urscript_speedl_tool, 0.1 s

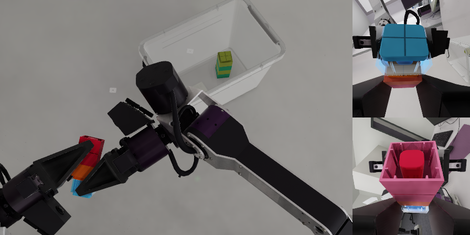R -136 609 151, -83 22 -51, -1 91 40, 31. L -132 583 206, 81 -24 54, -1 91 41, 31. Camera 946, 0 92 40, 100 0 0

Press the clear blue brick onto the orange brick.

speedl(in_tool([0.000, 0.000, 0.000, -0.01, -0.03, 0.04]), a=5) # right
rq_move(255) # right
speedl(in_tool([0.005, 0.003, 0.000, 0.00, 0.00, 0.00]), a=5) # left
rq_move(255) # left
